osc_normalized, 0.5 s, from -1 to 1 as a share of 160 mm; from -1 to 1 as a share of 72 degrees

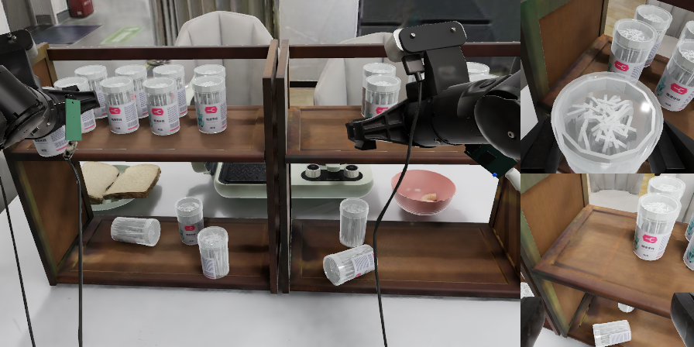R 303 -144 356, 84 31 -44, 35 -94 1, 83. L 328 312 351, 84 32 -43, 40 -91 11, 49. Camera -249 -31 604, 86 8 -50, 7 -100 -3

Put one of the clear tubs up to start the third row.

[0.000, 0.000, 0.000, 0.000, 0.000, 0.000, -1.00, 0.373, 0.045, -0.168, 0.014, 0.032, 0.057, 0.08]
